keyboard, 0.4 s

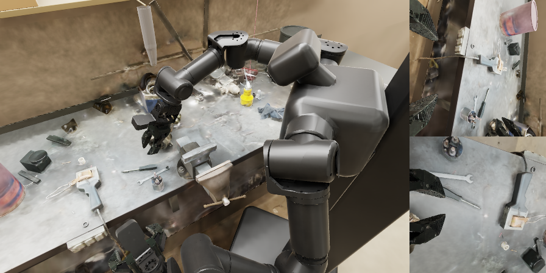R -254 716 656, -48 88 -5, -57 -27 77, 34. L -227 688 272, -54 59 60, 74 -1 67, 95. Camera 826, 0 70 72, 100 1 0

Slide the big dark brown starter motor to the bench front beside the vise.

R> d38 r32 w57 i16 q16 l5 z24
